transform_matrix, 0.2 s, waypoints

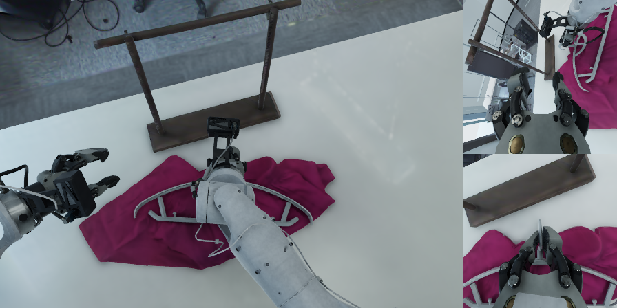R 584 -94 56, 67 -22 -71, -35 -94 -4, 6. L 549 147 259, 38 -87 -33, -73 -6 -68, 45. Camera 237 5 918, 37 -12 -92, -30 -95 0
right matrix: 0.659 -0.347 0.667 0.584 -0.273 -0.937 -0.217 -0.094 0.701 -0.039 -0.712 0.056; gripper: 0.006
left matrix: -0.567 -0.732 0.378 0.549 -0.498 -0.061 -0.865 0.147 0.656 -0.679 -0.330 0.259; gripper: 0.045

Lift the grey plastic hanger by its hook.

right matrix: 0.645 -0.354 0.677 0.582 -0.272 -0.934 -0.230 -0.094 0.715 -0.036 -0.699 0.066; gripper: 0.000
left gripper: 0.046
